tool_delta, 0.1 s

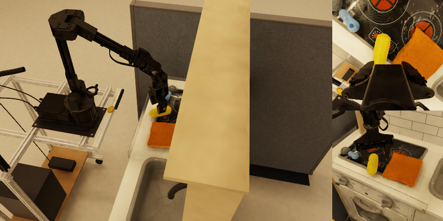R -23 680 620, 4 100 -1, 48 -3 -88, 49. Camera 753, 0 75 66, 100 -1 0

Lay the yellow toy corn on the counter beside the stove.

R501491499500499507499
